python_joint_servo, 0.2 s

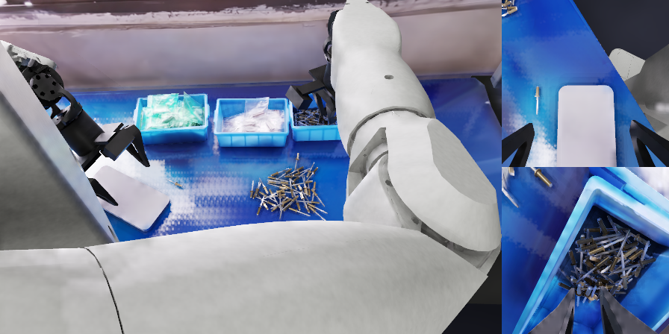R joints -62 -8 88 60 28 32 75, 592 111 38, -10 0 -99, 6 100 0, 23. L joints -51 54 -8 -139 3 37 24, 182 164 80, 25 -50 -83, -89 -46 1, 89. Camera 170 -299 704, 27 49 -83, 84 -54 -4
right.servo_j([-1.073, -0.138, 1.538, 1.041, 0.480, 0.561, 1.307])
right.gripper.move(0.023)
left.servo_j([-0.898, 0.934, -0.133, -2.422, 0.060, 0.642, 0.417])
left.gripper.move(0.089)

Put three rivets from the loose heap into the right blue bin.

right.servo_j([-1.102, -0.168, 1.510, 1.116, 0.437, 0.529, 1.365])
left.gripper.move(0.090)
